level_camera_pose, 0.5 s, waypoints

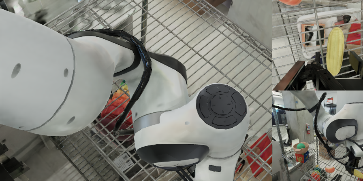R 176 801 286, 17 98 11, 81 -20 55, 56. Camera 842, 0 86 50, 100 0 0
R544700321517598511581480555056

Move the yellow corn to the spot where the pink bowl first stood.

R545704322517598511582479553056
